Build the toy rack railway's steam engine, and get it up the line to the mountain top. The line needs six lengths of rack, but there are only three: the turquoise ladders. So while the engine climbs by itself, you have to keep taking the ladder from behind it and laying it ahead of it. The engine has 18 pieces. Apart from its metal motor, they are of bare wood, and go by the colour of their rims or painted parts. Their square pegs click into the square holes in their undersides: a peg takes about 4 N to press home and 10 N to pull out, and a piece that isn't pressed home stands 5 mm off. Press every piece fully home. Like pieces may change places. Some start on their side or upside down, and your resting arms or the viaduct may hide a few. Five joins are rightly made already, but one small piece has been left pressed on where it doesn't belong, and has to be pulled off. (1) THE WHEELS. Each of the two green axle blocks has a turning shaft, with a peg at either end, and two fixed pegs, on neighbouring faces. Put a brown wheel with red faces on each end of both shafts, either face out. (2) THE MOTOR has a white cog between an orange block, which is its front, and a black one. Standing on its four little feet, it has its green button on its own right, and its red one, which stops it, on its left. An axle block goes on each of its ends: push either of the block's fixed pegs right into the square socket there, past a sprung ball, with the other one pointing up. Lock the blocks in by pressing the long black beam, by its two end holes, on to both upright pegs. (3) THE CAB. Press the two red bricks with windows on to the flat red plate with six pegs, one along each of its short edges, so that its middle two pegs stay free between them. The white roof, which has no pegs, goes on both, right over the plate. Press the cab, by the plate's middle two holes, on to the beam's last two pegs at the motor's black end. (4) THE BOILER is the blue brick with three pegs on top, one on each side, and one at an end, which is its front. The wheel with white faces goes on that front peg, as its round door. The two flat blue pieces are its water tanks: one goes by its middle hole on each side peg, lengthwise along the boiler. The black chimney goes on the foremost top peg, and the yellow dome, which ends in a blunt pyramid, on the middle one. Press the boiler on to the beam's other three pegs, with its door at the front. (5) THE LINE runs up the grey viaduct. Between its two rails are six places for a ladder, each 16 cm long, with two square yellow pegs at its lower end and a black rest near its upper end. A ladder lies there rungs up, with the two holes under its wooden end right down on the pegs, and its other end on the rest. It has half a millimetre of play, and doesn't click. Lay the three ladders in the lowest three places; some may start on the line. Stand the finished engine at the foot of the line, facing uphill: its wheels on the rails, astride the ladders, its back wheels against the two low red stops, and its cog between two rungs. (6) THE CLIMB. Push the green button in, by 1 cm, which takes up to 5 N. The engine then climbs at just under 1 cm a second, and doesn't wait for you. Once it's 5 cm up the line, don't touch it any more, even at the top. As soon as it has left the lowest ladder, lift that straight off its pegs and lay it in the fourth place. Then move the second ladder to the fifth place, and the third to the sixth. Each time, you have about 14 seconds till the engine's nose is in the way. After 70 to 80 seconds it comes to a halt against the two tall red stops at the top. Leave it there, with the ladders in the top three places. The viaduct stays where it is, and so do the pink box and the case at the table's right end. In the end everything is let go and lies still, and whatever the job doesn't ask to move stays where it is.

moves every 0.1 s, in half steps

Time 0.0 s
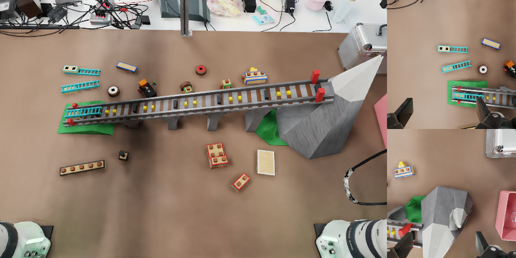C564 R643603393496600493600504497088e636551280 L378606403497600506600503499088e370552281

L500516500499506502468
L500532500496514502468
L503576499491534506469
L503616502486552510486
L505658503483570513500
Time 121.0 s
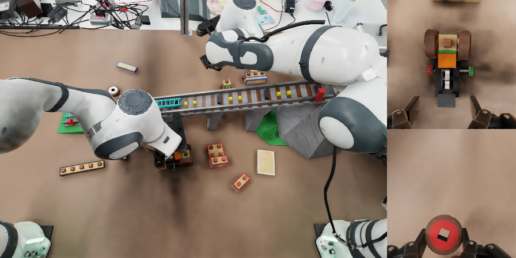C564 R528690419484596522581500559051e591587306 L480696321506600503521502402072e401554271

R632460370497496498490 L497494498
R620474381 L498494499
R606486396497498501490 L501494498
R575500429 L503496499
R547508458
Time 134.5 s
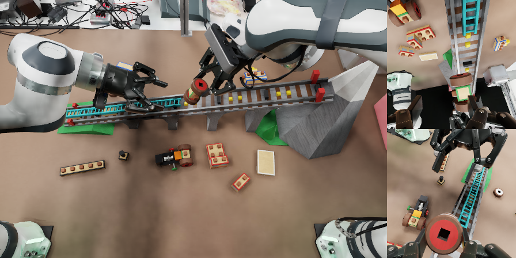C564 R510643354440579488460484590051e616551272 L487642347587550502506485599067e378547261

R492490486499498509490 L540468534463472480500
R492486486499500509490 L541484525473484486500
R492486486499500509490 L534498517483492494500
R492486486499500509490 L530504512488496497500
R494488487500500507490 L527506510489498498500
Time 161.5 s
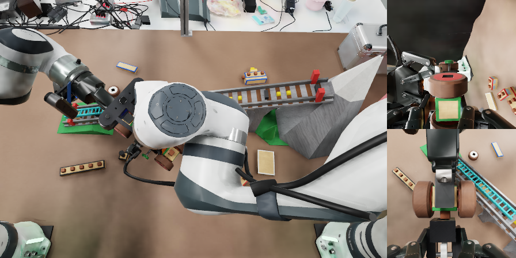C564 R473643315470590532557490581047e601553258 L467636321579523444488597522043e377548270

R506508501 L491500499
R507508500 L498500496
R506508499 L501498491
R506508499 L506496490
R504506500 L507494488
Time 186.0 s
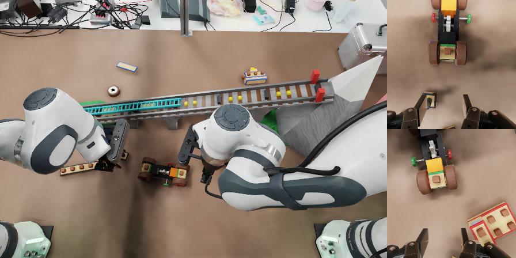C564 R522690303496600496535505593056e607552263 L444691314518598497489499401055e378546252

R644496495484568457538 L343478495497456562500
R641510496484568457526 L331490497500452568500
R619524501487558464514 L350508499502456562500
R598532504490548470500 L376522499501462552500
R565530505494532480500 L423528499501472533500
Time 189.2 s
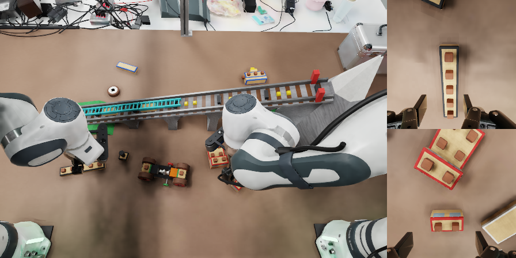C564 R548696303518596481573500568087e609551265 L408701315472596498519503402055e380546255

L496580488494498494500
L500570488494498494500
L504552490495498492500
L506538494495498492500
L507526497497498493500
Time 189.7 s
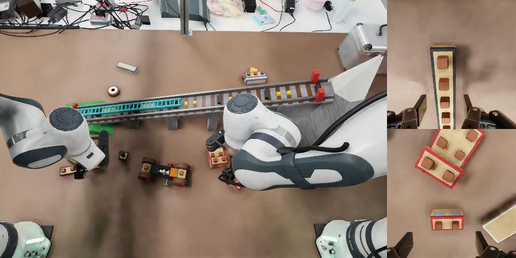C564 R548695302518597481573500568087e610551265 L406709313473596496519502402055e382548266

L504520500499498494500
L506516501499496494500
L506516499496496495500
L506518499496498495500
L506518499496498495500
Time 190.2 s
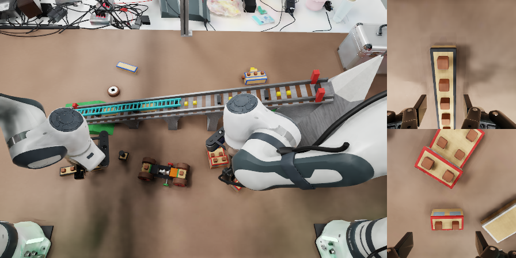C564 R549695302518597481573500568087e610551265 L406710313473596497519502402055e382548267

L506516499496498495460
L504514500498498496460
L503508499498500499460
L502502501500500500463
L502500501500500500469
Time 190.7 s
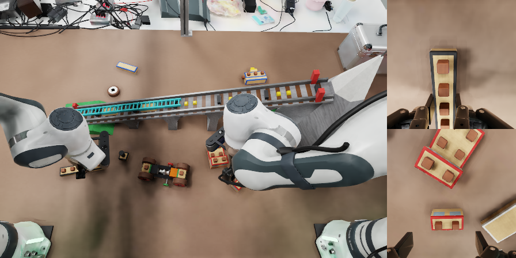C564 R549695302518597481573500568087e610551265 L407712313475597495520500402031e382549270

L502500501500500500469
L502500501500500500469
hold
R499488509502500501500 L500490500
R498474515504500505500 L500480500
R497430538509498508500 L500460500
R498390557512498512500 L498440496
R500344580518498513500 L503416495
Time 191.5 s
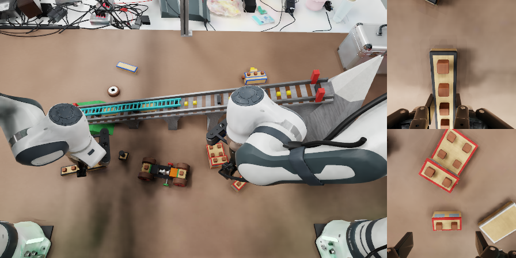C564 R546688307513598484574502567087e615549263 L408710314476597493523498403031e382548268

R508314594521496515500 L510396495503508502490
R511306596522496514500 L551392489505514503490
R513310593522498514500 L588398484505520503490
R514342579518496509500 L632416476505524503490
R514370569515496507500 L662434473502528501490
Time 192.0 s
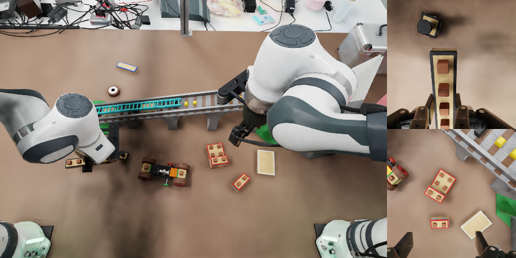C564 R546654322500600495574503567087e634546256 L421696315475597498514502401031e382547256

R512414552511496502500 L679454469500526500490
R511446542508496498500 L686468469497524501490
R512474531506496494500 L688484470493524503490
R512488522505496491500 L690494474493524503490
R513494517505496491500 L685502475492522505490
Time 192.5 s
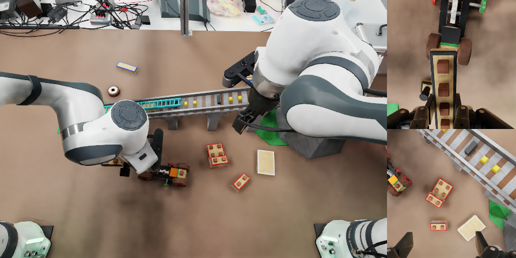C564 R546646326496600499574504567087e637546254 L455690312476597505497505400031e389550265

R513494517504496490500 L679508476492522505490
R513494517502496492500 L653516477494518506490
R511494516502496492500 L630518479495516504490
R508494514503498495500 L587518481497512505490
R504496509 L553514486497508505490
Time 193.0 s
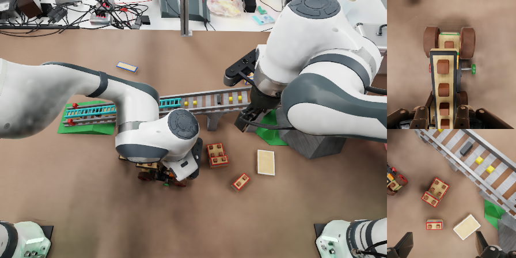C564 R547645328499600500573501568087e637546254 L481695310476597505487502401031e401559283

R500500504 L523502489500504504490
R497502501 L508490491
R496504500 L502480489
R494504499 L500476488504504505490
R496504500 L500476488504504505490
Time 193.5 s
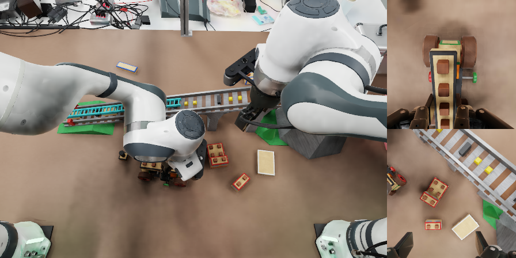C564 R547645328499600500573500569087e637546254 L483697310475597504486501401031e404562286

L500478488
L498482492
L495486497
L492490502
L492496502
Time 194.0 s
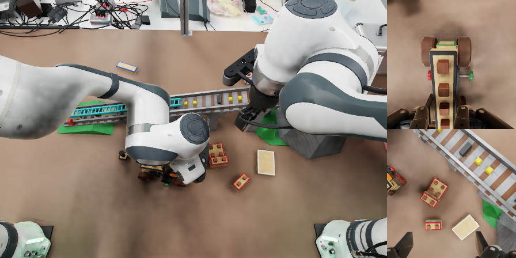C564 R547645328500600500573500569087e637546255 L483694309474596506485502401031e404561284

L493500500
L493504496
L494504494
L496504495
hold
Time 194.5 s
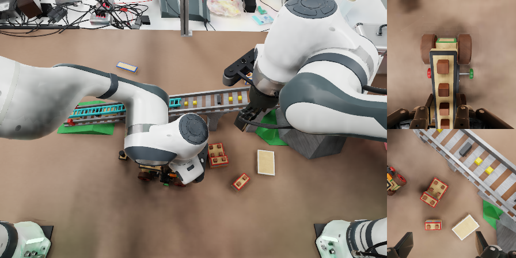C564 R547645328500600500573500569087e637546255 L482694309473596506485502401031e404561284

hold
hold
hold
hold
hold
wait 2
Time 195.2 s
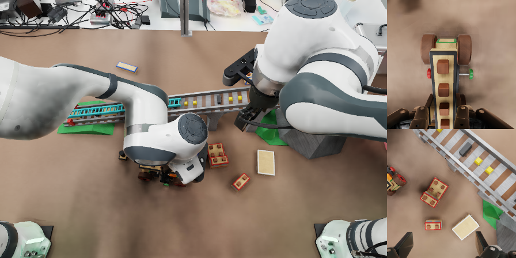C564 R547645328500600500573500569087e637546255 L482694309474596506485502401031e404561283

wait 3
L500506500
L500512500497502501490
L500518500
L502524501
L503526502
L505530503
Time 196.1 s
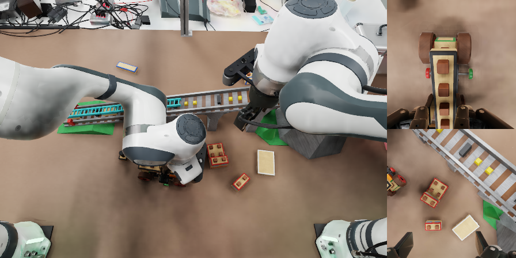C564 R547645328499600500573500568087e637546255 L482696309474596506485502401031e404561284

L506530501
L509530501
L511528502
L510526504
L511524505
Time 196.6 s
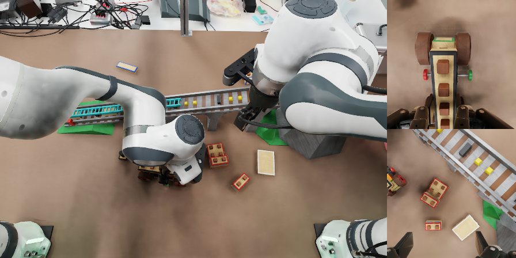C564 R547645328499600500573500568087e637546255 L481698308474597504486501401031e404562285

L511520505
L511520505
L511518505
L511518505
L510516506
L510512506
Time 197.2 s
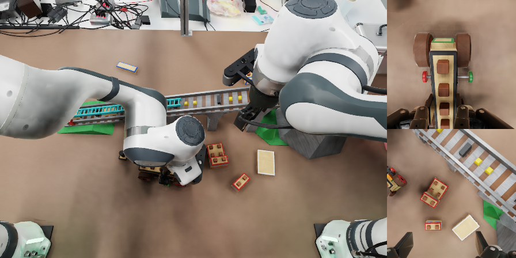C564 R547645328499600500573500568087e637546255 L481699308474597504485500401031e405562285

L509510505
L505510503
L502510501
L499510502
L497508501
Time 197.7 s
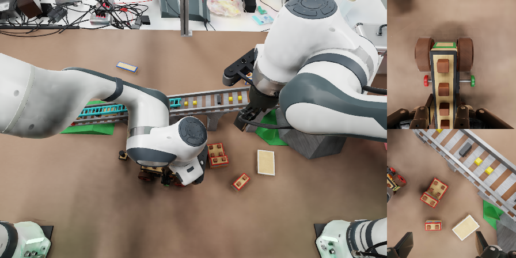C564 R547645328499600500573500568087e637546255 L483700309474597505484501401031e406563286

hold
L497496501
L497494501
L497496501
L497496501
L497496501
L497496501
L497496501
L497496501
L497496501
L497506498497500501490
L496516495
L494528491
L493538489494500501490
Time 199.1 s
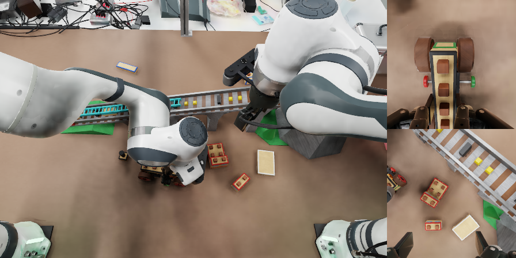C564 R547645328499600500573500568087e637546254 L483701309474596505485501401031e406564287

L493542489494500501490
L494546487493500500490
L497540486493500500490
L498540485493500500490
L498540485493500500490
L498540485493500500490
L499528490496500500490
L501518494
L503510495498500499490
L506502499
L506502499
L506502499
L506502499
L506502499
L506502499
L506502499
L506502499
L506502499
L506502499
L503502499
hold
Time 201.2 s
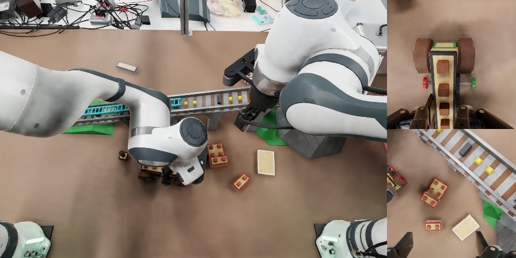C564 R547645328499600500573500568087e637546254 L483702309474596505485501401031e406565288

hold
hold
L501502498500500500526
L501502498500500500526
L501502498500500500526
L501500498500500500518
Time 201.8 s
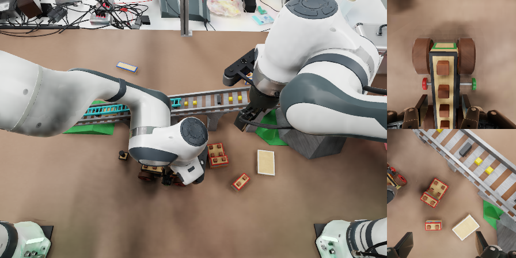C564 R547645328499600500573500568087e637546254 L483703309473596504485500401055e407565288

L501496498501502498505
L501492498
L498490499
L496490500
L494490501
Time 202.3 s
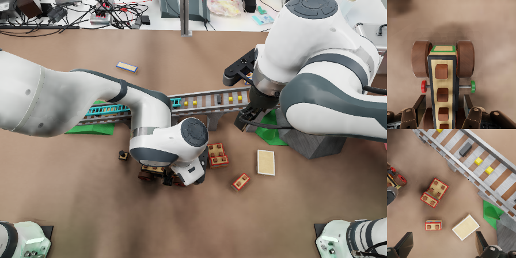C564 R547645328499600500573500568087e637546254 L484703309474596504485500401057e407565288

L494490501
L494492501
L493494500
L497484498
L499476497
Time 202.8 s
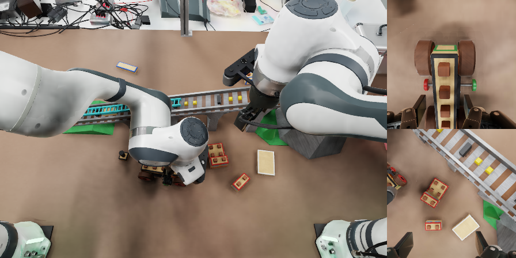C564 R547645328499600500573500568087e637546254 L484701309475597505485501401057e406564287

L506454494
L511436493
L499422494497498501500
L487414502497494501500
R500514493498500496500 L445418520497488498500
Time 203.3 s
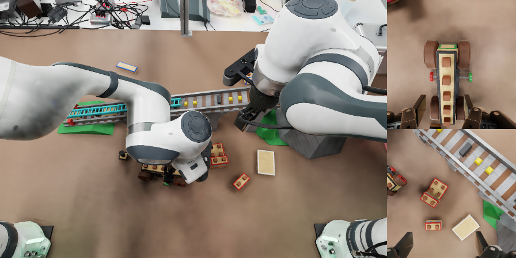C564 R547645328499600500573500568087e637546255 L485690309476597506486503401057e402559281

R501528487 L404424534496482495500
R501570463491500492500 L357428548496478491500
R502608447488500488500 L328430558498474487500
R497650428483500485500 L314430562502472485500
R493678416480500483500 L308428560505470484500
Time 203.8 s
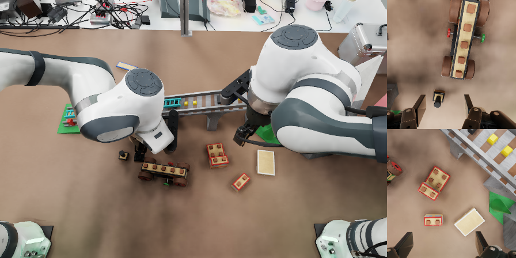C564 R549660320505600496573499569087e633546256 L461677319482598499501499400057e388549264

R490686409478500482500 L312428558508470484500
R489684411478500482500 L317428556508470484500
R488658424482502484500 L322428557508470484500
R488632436482502487500 L327430556506470483500
R487592457487502490500 L336436552503472483500
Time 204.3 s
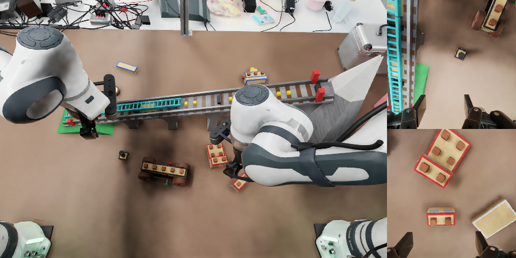C564 R550690305516597484573499569087e616549263 L427663332491600501522503402057e377546239

R487560471491502495500 L342440546501474484500
R486530484 L369448537497478486500
R484512492 L391456529496480488500
R484504495 L430470518496486491500
R484502495 L457482509495492492500
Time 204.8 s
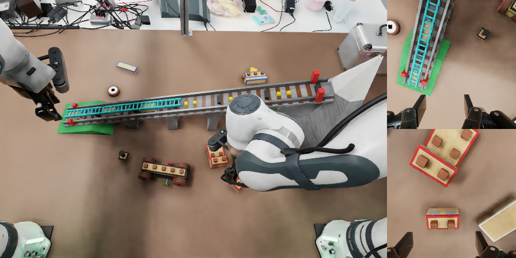C564 R550695303518597483573498569087e611550265 L403654340498600503535503406057e373548230

R484502495 L483490501496496495500
R484502495 L495496497495500497500
R486502496 L499498494
R491504499 L500498496
R496506502 L500498496
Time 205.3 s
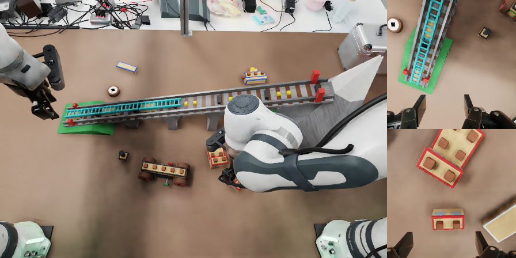C564 R548695302517597482573500568087e611550265 L402654341499600502536503407057e373548229

R502506504 L500498496
R502504504 L499496497
L500496500
L499496502
L501496503
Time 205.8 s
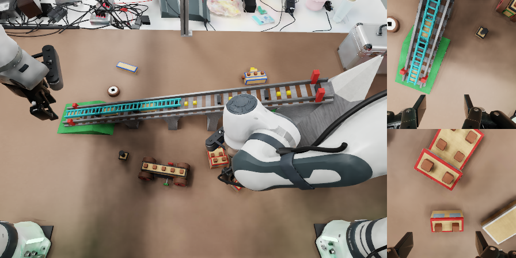C564 R548696303518597482573500568087e609551265 L402654340500600501536501407057e373548229

hold
hold
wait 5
R505514496
R510530492
R514552490
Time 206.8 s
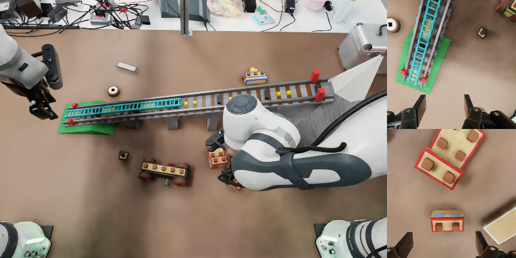C564 R548696302518597481573500568087e609551265 L402653340500600501536501407057e373548229

R516572486
R516582486
R516584486
R512572488
R506558490
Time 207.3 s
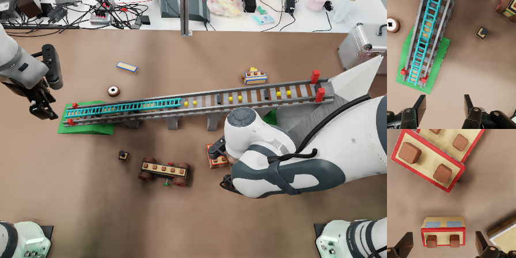C564 R551708300519596480573500568087e602554268 L402653340500600501536501407057e373548229

R502540492
R501528491
R500518493
R499514494
R499512494
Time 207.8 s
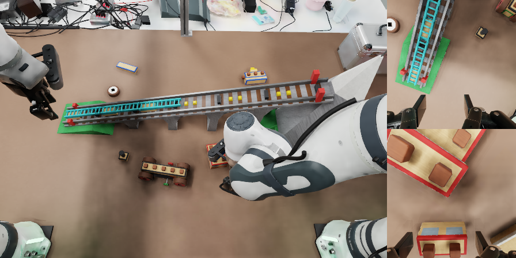C564 R552712300519596481573499568087e599556269 L402653340500600500536500407057e373548229

R499512494
R500512493
R500512493
R501510494501498503460
R502508497500498500460
R502504501500500500460
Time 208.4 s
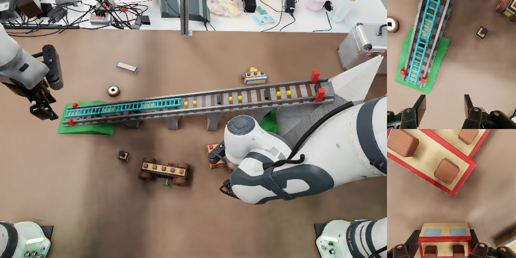C564 R552713299518597481573500569068e599556269 L402654340500600500536500407057e373548230

R501500503500500500460
R502500504500500500460
R502500504500500500460
R502500504500500500460
R502500504
R502500504
R502500504
R502500504
R502500504
R502500504
R502500504
R502500504
